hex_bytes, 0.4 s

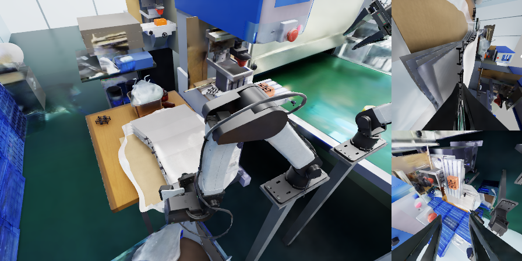R 469 203 634, -52 79 33, 37 56 -74, 49. L -40 596 421, -32 38 86, -16 -92 35, 6. Camera 690, 0 67 74, 100 0 0

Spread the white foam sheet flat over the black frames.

8008008008008008007F07FC7D87CC804814805FFF
